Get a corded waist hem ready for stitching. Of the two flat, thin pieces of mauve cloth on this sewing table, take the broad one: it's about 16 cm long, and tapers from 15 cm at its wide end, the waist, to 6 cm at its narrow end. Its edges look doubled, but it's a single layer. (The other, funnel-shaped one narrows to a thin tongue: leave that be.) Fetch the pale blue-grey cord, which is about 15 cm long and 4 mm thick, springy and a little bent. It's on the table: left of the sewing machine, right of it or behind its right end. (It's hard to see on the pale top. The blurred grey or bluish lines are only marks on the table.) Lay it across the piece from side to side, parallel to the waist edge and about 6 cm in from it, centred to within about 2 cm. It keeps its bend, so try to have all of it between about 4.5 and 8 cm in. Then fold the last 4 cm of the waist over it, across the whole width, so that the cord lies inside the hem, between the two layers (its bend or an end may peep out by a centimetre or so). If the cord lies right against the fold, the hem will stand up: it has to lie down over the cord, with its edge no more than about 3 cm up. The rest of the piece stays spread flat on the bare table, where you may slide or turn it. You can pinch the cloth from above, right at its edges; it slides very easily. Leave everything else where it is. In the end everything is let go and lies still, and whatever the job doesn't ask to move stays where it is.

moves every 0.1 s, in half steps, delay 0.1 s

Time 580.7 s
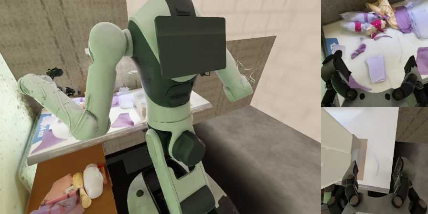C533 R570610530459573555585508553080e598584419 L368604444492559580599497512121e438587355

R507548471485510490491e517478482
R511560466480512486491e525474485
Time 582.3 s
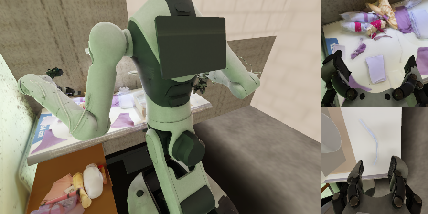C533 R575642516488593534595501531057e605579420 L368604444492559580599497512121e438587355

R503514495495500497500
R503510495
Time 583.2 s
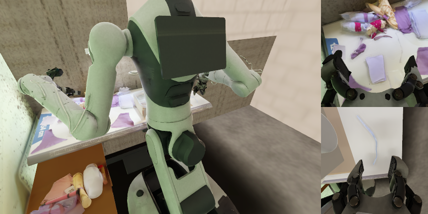C533 R575644515490594531595500530057e607578422 L368604444492559580599497512121e438587355

R489550524496500499493
R491546523496500499493
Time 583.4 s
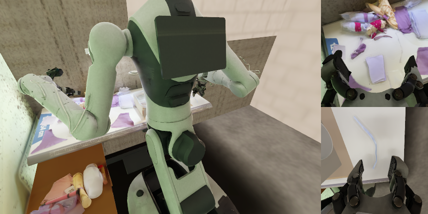C533 R575650517491595530596500529056e607580426 L368604444492559580599497512121e438587355

R495536514
R497528508e504500512
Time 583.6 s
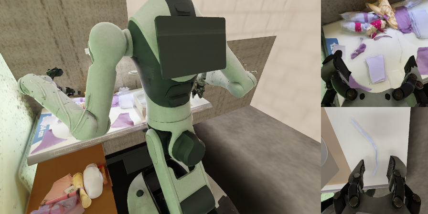C533 R574654519492596528596500529051e606582429 L368604444492559580599497512121e438587355

R499516502500500500489e507496507
R500508500500500500489
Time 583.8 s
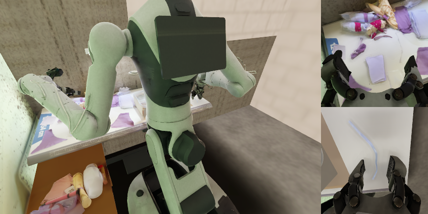C533 R574657520492595529596500529049e606582430 L368604444492559580599497512121e438587355

R501504498500500500460
R502504497500500500460
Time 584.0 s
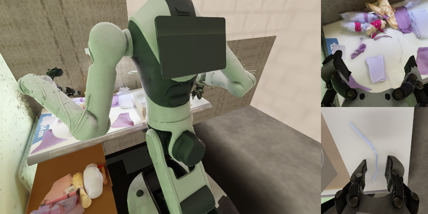C533 R574657520491595529596500529036e607582430 L368604444492559580599497512121e438587355

R502504497498500499471
R501504496498500499491
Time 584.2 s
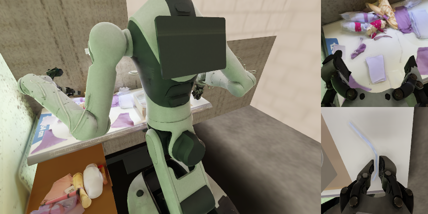C533 R574657520491595529596500529006e607582430 L368604444492559580599497512121e438587355

hold
hold
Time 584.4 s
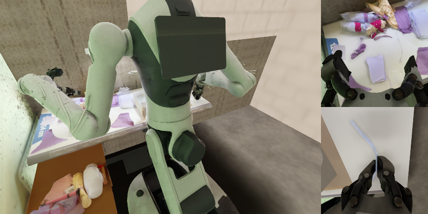C533 R574657520492595529596499529002e607582430 L368604444492559580599497512121e438587355

hold
R501478498502500501499
R504456498
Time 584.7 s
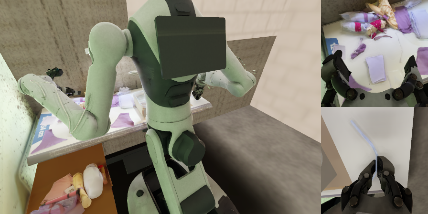C533 R574657520492595529596499529002e607582430 L368604444492559580599497512121e438587355

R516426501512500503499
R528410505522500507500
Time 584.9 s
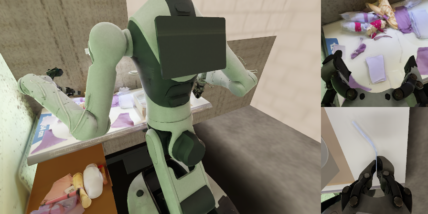C533 R574653520491595529596500529001e607581429 L368604444492559580599497512121e438587355

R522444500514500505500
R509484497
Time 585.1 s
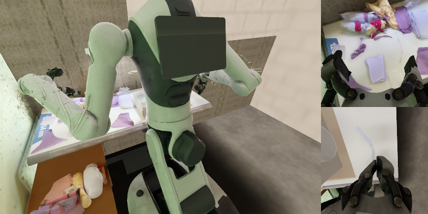C533 R577643521489592537596500530000e609577424 L368604444492559580599497512121e438587355

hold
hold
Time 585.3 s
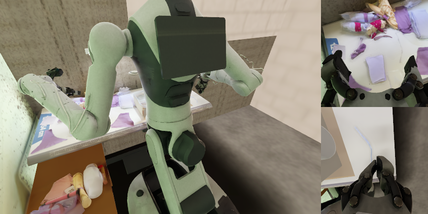C533 R578642521489592538596500529000e609577423 L368604444492559580599497512121e438587355

R491522496489502498532
R485546494477506494532
R481554499474506492540
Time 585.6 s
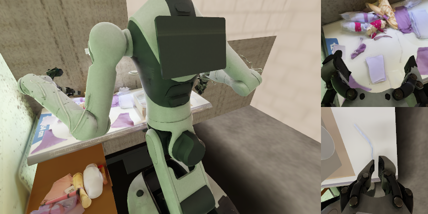C533 R577645519491594532596500528017e609578426 L368604444492559580599497512121e438587355

R479552503476504493536
R486538503488502497527e513502552
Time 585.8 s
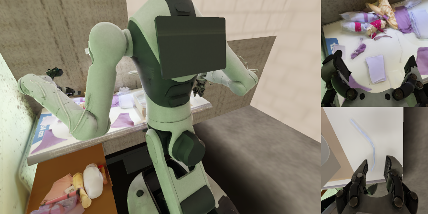C533 R576650518493597525597500526037e608580430 L368604444492559580599497512121e438587355

R494524505496500499513e520488531
R502520501
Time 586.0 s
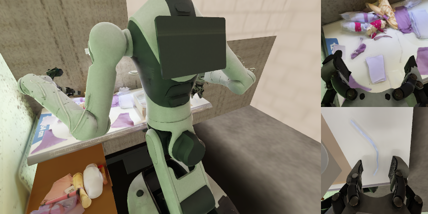C533 R574655519495598520597501524062e609581436 L368604444492559580599497512121e438587355

R502522501
R501514503501500498488
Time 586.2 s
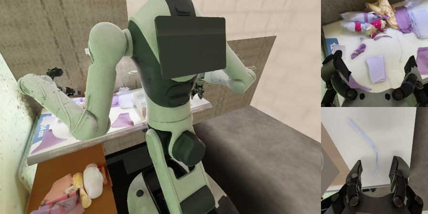C533 R574657519495598519597500525063e610580438 L368604444492559580599497512121e438587355

R500500500500500500488
R500500500500500500492
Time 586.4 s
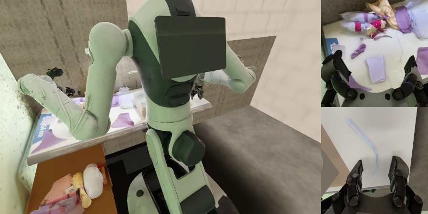C533 R574657519495598519597500525057e610580438 L368604444492559580599497512121e438587355

R503496499
R501492498
